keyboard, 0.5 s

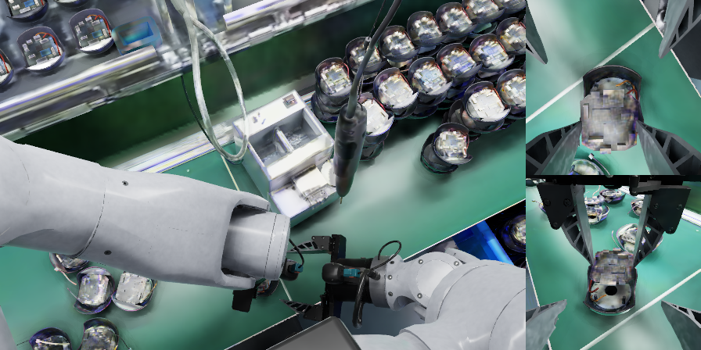R 45 734 91, -84 53 13, 15 -1 99, 79. L -25 742 100, 0 100 1, -20 1 -98, 45. Camera 802, 0 94 35, 100 0 0

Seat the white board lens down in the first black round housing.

R> x1 L> d5 f12 s2 x10
